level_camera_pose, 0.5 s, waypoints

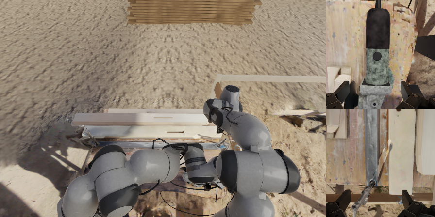R 357 937 602, 0 100 -1, 1 1 100, 88. L 244 1038 307, 0 99 12, 0 12 -99, 88. Camera 1150, 0 78 63, 100 -1 0
R589734401500600499501501600088 L561760327500599512500512401088

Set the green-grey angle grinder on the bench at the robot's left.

L563779329
